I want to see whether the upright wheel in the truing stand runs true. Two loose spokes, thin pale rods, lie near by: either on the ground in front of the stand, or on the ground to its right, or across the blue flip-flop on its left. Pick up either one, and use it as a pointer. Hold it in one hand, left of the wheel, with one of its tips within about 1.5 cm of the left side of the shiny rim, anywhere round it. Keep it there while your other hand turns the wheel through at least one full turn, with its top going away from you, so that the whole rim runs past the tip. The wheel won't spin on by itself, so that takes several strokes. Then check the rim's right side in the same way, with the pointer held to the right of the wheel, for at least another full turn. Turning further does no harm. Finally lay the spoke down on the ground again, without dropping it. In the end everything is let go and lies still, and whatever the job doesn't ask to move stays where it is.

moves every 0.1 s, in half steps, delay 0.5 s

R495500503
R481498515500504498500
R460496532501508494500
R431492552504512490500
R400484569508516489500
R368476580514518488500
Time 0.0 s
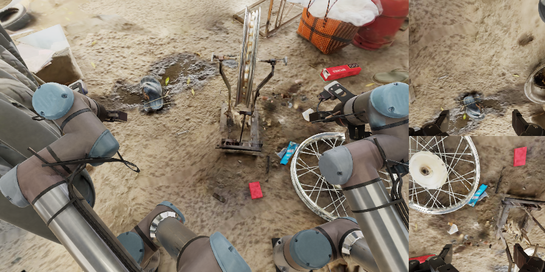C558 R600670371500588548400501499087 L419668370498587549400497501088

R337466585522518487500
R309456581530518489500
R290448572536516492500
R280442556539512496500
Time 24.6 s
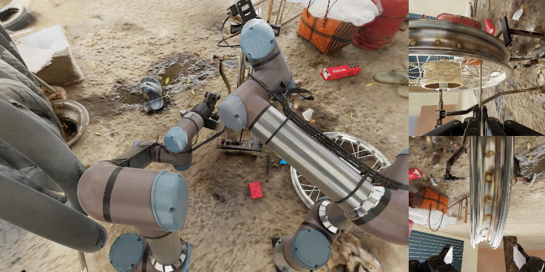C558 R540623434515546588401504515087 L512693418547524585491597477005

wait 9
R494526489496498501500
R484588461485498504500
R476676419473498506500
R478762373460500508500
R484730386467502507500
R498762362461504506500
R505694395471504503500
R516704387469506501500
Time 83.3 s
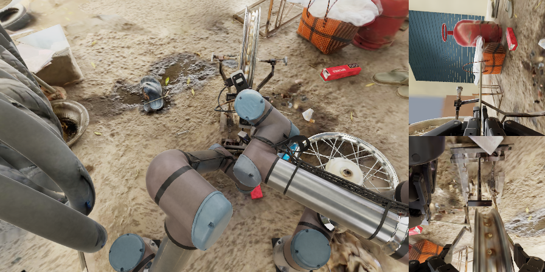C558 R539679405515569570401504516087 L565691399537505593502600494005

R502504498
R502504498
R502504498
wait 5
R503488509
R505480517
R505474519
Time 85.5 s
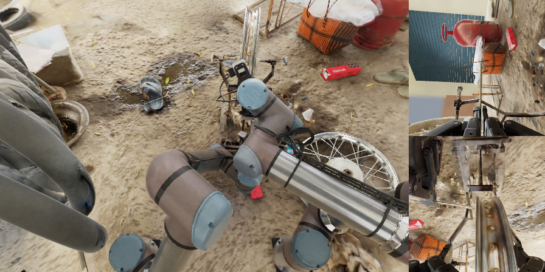C558 R540666409515567572401504516087 L565691399537505593502600494005

R519388621516500499500
R520396629517500497500
R504382590525500496500
R486364550535500494500
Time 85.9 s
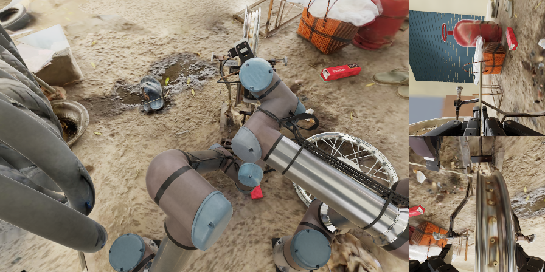C558 R541650417515563576401504515087 L565691399537505593502600494005

R482386521531500495500
R481416505525500496500
R486452500514500498500
R492476499508500499500
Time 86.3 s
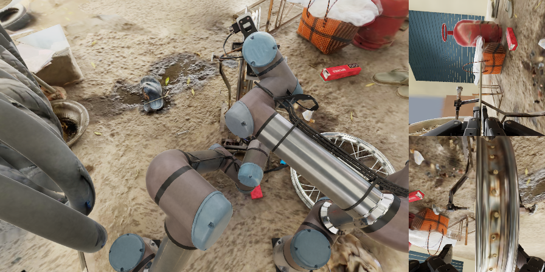C558 R542637431515558580401504515087 L565691399537505593502600494005

R496488499
R496494499
R498496500
hold
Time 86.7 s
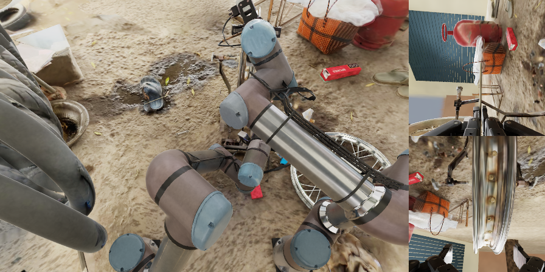C558 R541624434516547587401504516087 L565691399537505593502600494005

hold
hold
R493522491496498501500
R484586463487498504500
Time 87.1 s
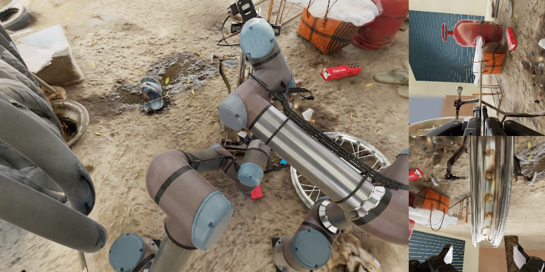C558 R540623434516545588401504516087 L565691399537505593502600494005

R474674421473496506500
R475762375460498508500
R483730388465498506500
R497764364461502506500
R504694397471502503500
R514704389471504502500
R517672404476504500500
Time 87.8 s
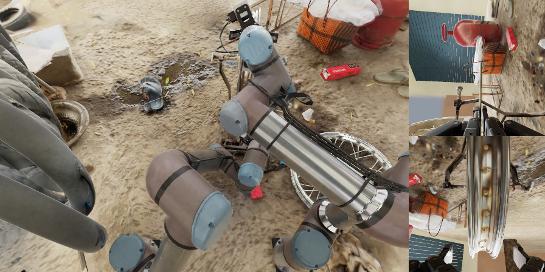C558 R538635428514551585401503515087 L565691399537505593502600494005

R516628428482504501500
R512584451488504500500
R508548473492502501500
R504524486
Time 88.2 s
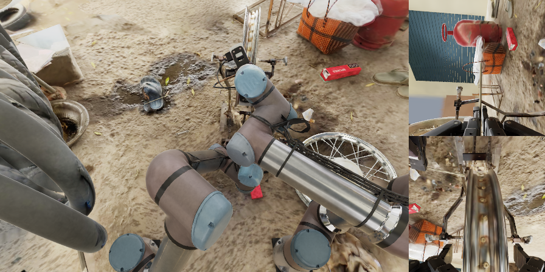C558 R537663414513563576401503514087 L565691399537505593502600494005

R503512494
R501506496
R500504498
hold
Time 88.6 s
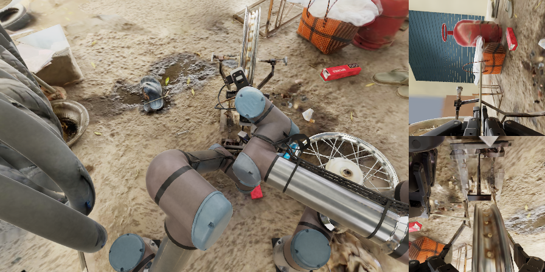C558 R539678405514569571401504516087 L565691399537505593502600494005

hold
R503492507
R506482515
R507476517
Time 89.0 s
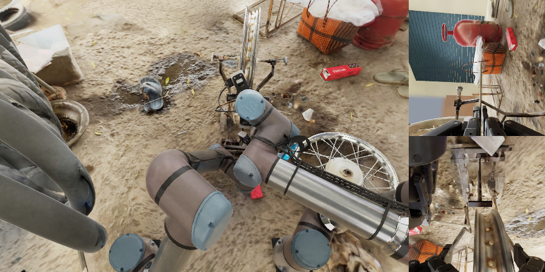C558 R539679405514570570401504516087 L565691399537505593502600494005

R507472517
R504460515502500498500
R502446512504500499500
R501414520508500499500
R502388529511500498500
R503370543512500498500
R506360554514500498500
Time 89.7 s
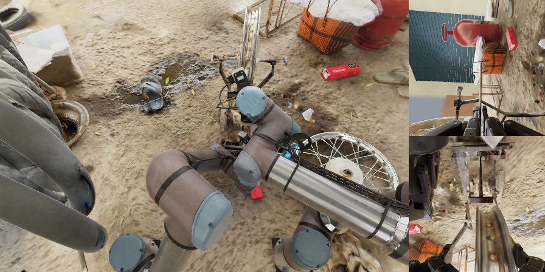C558 R540677406514570570401504516087 L565691399537505593502600494005

R509360568514500498500
R511362581515500496500
R515370596515500496500
R517378608515500496500
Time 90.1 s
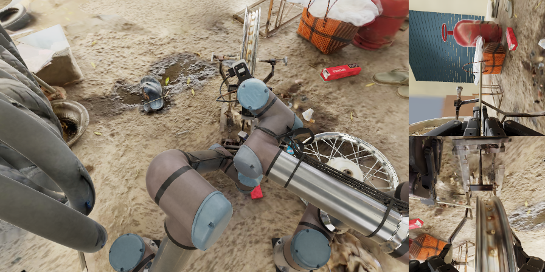C558 R540666409514567573401504516087 L565691399537505593502600494005

R519388621515500496500
R522398629514500498500
R519422612512500498500
R517446594508502499500
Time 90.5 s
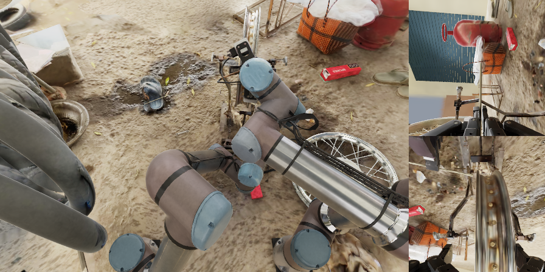C558 R541650417515563576401504515087 L565691399537505593502600494005

R514464575
R513476561
R512484554
R512488553
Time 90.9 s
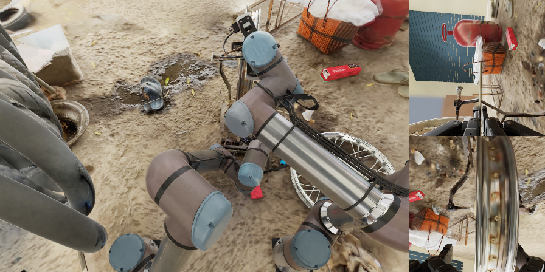C558 R542637431515558580401504515087 L565691399537505593502600494005

R510490550
R511492548
R510496538
R496454526513500496500
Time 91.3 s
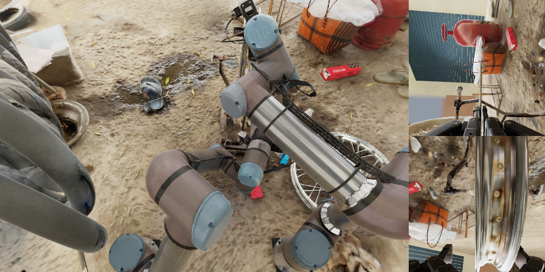C558 R543632440515556581401504516088 L565691399537505593502600494005

R483410516527500494500
R482412509527500494500
R483426505523498496500
R489458502512498498500
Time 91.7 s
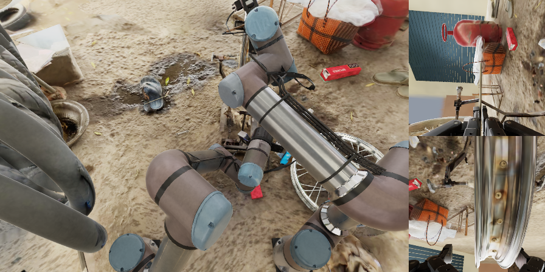C558 R544631445515556581401504516088 L565691399537505593502600494005

R493478503506500499500
R496490501
R498496502
hold
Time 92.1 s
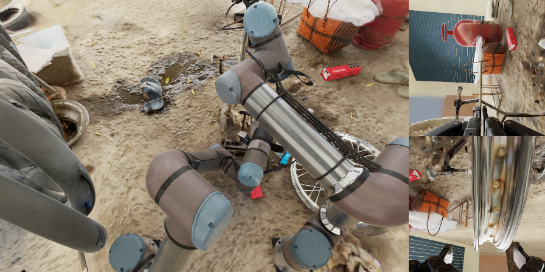C558 R543622447516548586401504516087 L565690399537505593502600494005

hold
hold
R561486485500508500500
R698456442500530500500
